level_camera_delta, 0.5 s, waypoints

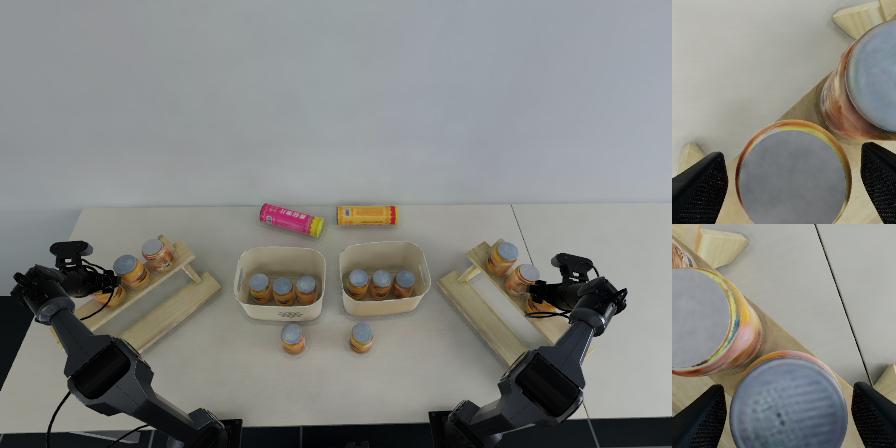R 557 874 383, 11 90 41, 96 0 -27, 73. L -588 868 409, -7 90 43, 99 2 12, 73. Camera 1085, 1 82 57, 100 -1 0

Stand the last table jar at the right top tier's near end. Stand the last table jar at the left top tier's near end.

R486457489500498500501 L511464488506500502501
